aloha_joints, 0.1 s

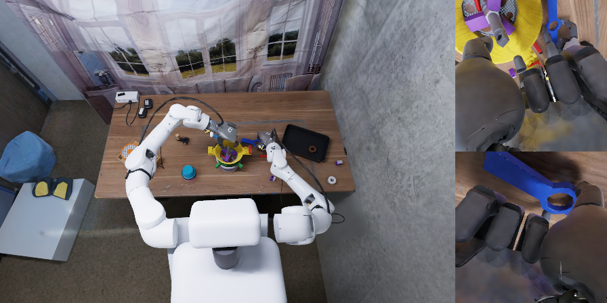R joints -43 -44 -38 -101 -36 -33 21, 588 -210 24, 6 13 -99, -95 32 -1, 48, tips -55 -140 232, -53 -201 234, -17 -148 130, 6 -146 128, 25 -145 122. L joints -8 30 63 -74 43 -66 -23, 482 -31 204, 22 4 -98, 18 -98 0, 37, tips -80 143 219, -82 191 220, -37 148 124, -17 150 123, 3 155 118. Camera -130 -5 1335, 46 -2 -89, -5 -100 -1
[-0.141, 0.517, 1.091, -1.292, 0.750, -1.157, -0.398, 0.39, -0.080, 0.143, 0.219, -0.082, 0.191, 0.220, -0.037, 0.148, 0.124, -0.017, 0.150, 0.123, 0.003, 0.155, 0.118, -0.743, -0.768, -0.663, -1.763, -0.631, -0.573, 0.358, 0.50, -0.055, -0.140, 0.232, -0.053, -0.201, 0.234, -0.017, -0.148, 0.130, 0.006, -0.146, 0.128, 0.025, -0.145, 0.122]

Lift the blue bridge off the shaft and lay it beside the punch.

[-0.139, 0.520, 1.092, -1.297, 0.747, -1.154, -0.395, 0.42, -0.080, 0.143, 0.219, -0.082, 0.191, 0.220, -0.037, 0.148, 0.124, -0.017, 0.150, 0.123, 0.003, 0.155, 0.118, -0.747, -0.757, -0.671, -1.736, -0.630, -0.561, 0.342, 0.04, -0.055, -0.140, 0.232, -0.053, -0.201, 0.234, -0.017, -0.148, 0.130, 0.006, -0.146, 0.128, 0.025, -0.145, 0.122]
